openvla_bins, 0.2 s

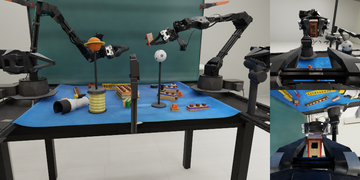R 93 -248 1009, -86 47 20, -15 15 -98, 31. L -49 -231 1029, 95 -24 -18, -15 15 -98, 56. Camera 274, 0 -98 -22

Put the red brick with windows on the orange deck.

128 129 128 128 129 127 89 134 127 127 129 128 128 255
